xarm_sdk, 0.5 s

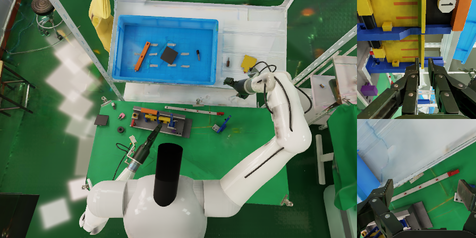R 535 -332 309, 38 12 -92, -56 -76 -33, 89. L 375 58 144, 85 -52 0, 0 0 100, 13. Camera 40 -42 1347, 30 -1 -95, -1 -100 1
right.set_servo_cartesian([535.0, -332.5, 309.1, -160.0, -12.7, -40.9])
right.set_gripper_position(791)
left.set_servo_cartesian([374.7, 57.5, 143.8, 90.3, 0.1, 58.7])
left.set_gripper_position(118)

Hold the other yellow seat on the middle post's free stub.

right.set_servo_cartesian([625.3, -384.5, 364.7, -170.6, -30.1, -30.8])
right.set_gripper_position(792)
left.set_servo_cartesian([374.5, 57.3, 143.7, 90.3, 0.1, 58.7])
left.set_gripper_position(119)
